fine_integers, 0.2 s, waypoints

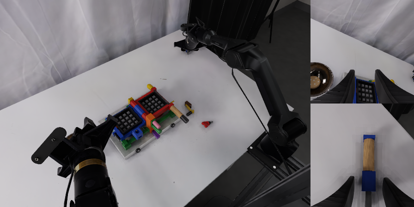R 605 -450 21, 47 -34 -81, -60 -80 -1, 38. L 295 215 289, 91 -23 -36, -2 -86 51, 26. Camera 0 227 697, 49 -37 -79, -60 -80 0
60478,-45029,2088,26800,-8901,8662,3841,29498,21514,28947,22370,3701,14327,2621

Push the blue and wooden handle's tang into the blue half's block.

60483,-45029,2095,26788,-8905,8641,336,29503,21526,28965,22368,3705,14352,2534
